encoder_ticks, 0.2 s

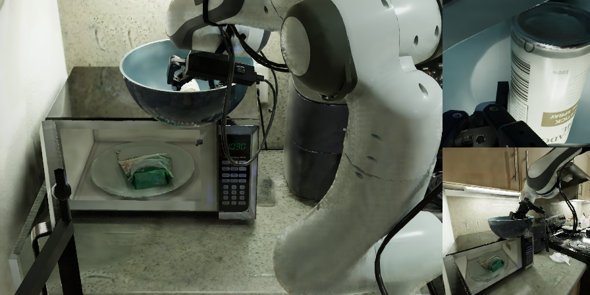R joints 7 -11 14 -130 19 142 4, 535 236 337, 32 29 -90, -13 95 27, 65. Camera -675 237 928, 86 -5 -51, -5 -100 0
2133,1925,2202,565,2266,3667,2098,65

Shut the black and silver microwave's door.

2135,1917,2198,560,2267,3666,2097,64
